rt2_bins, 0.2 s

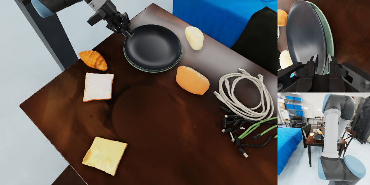R 642 120 48, 64 24 -73, -69 -25 -69, 20. Camera 1078 -294 652, -30 33 -89, 75 67 0

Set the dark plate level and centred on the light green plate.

0 121 127 140 115 161 127 77
